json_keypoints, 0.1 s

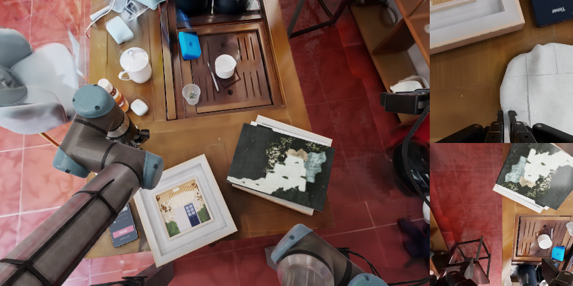R 373 -366 439, 51 -2 -86, 1 100 -2, 88. L 483 224 49, 0 0 -100, 0 100 0, 9. Camera 201 0 851, 30 -4 -95, -13 -99 0
{"right": {"points": [312.2, -363.7, 542.1, 372.5, -420.2, 439.8, 374.1, -312.6, 437.9]}, "left": {"points": [482.7, 224.3, 168.9, 482.8, 238.5, 48.9, 482.8, 209.9, 48.9]}}

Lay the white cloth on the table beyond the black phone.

{"left": {"points": [483.6, 225.3, 170.7, 483.6, 235.3, 50.7, 483.6, 214.9, 50.7]}}
